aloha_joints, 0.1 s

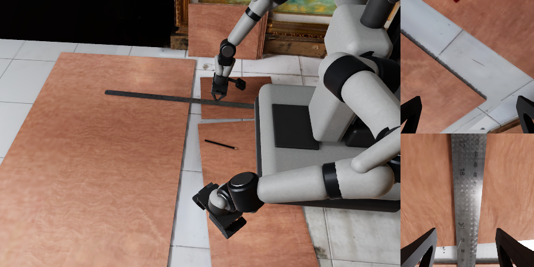R joints -51 41 -93 -66 -73 -25 -17, 366 -275 58, 12 -1 -99, 3 100 -1, 55. L joints -18 104 -25 -114 -23 -37 -52, 344 412 294, 5 1 -100, -70 72 -3, 89. Camera 362 754 1110, 5 -61 -79, -100 -8 0
[-0.309, 1.809, -0.438, -1.994, -0.401, -0.644, -0.901, 0.99, -0.893, 0.718, -1.628, -1.159, -1.269, -0.435, -0.305, 0.61]

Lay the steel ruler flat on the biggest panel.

[-0.309, 1.809, -0.438, -1.994, -0.401, -0.644, -0.901, 0.99, -0.881, 0.704, -1.610, -1.125, -1.266, -0.452, -0.294, 0.62]
